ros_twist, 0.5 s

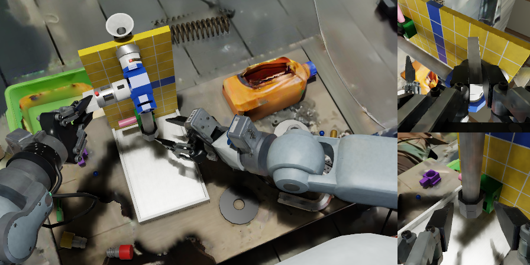R 462 -48 114, 66 57 -49, 65 -76 1, 46. L 486 64 288, 67 -56 -49, 59 0 81, 12. Camera 100 30 984, 35 -15 -92, -39 -92 0

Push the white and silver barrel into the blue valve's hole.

right_twist: {linear: {x: 0.000, y: 0.000, z: 0.000}, angular: {x: 0.00, y: 0.00, z: 0.00}}
right_gripper: {position: 0.046}
left_twist: {linear: {x: 0.003, y: -0.007, z: 0.003}, angular: {x: 0.04, y: 0.00, z: -0.02}}
left_gripper: {position: 0.000}
